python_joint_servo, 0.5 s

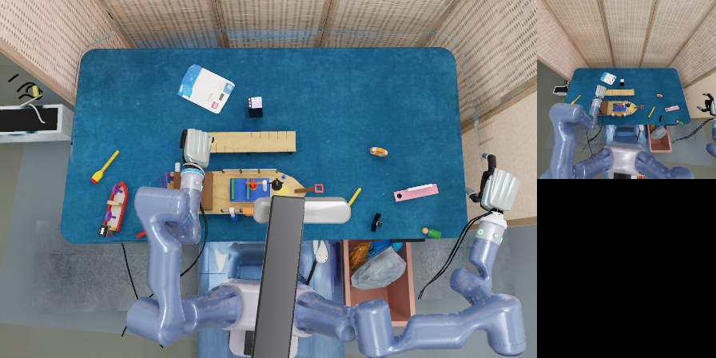R joints 10 -36 7 -99 -57 68 5, 399 -550 299, 48 39 -78, 87 -24 42, 91, tips -38 60 138, -35 168 131, -28 83 92, -42 84 79, -72 97 93. L joints -102 -82 28 -117 -4 89 38, 454 248 198, 11 24 -96, 97 -24 5, 20, tips 16 82 123, 13 126 124, 15 85 84, 29 85 71, 58 99 87. Camera 167 9 1422, 17 1 -99, 6 -100 0
right.servo_j([0.172, -0.635, 0.130, -1.732, -1.002, 1.194, 0.080])
right.gripper.move(0.091)
right.move_thumb(-0.038, 0.060, 0.138)
right.move_index(-0.035, 0.168, 0.131)
right.move_middle(-0.028, 0.083, 0.092)
right.move_ring(-0.042, 0.084, 0.079)
right.move_little(-0.072, 0.097, 0.093)
left.servo_j([-1.773, -1.439, 0.495, -2.047, -0.062, 1.550, 0.655])
left.gripper.move(0.020)
left.move_thumb(0.016, 0.082, 0.123)
left.move_index(0.013, 0.126, 0.124)
left.move_middle(0.015, 0.085, 0.084)
left.move_ring(0.029, 0.085, 0.071)
left.move_little(0.058, 0.099, 0.087)

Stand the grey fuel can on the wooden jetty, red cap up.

left.servo_j([-1.509, -1.549, 0.752, -1.407, 0.650, 1.262, 0.360])
left.gripper.move(0.000)
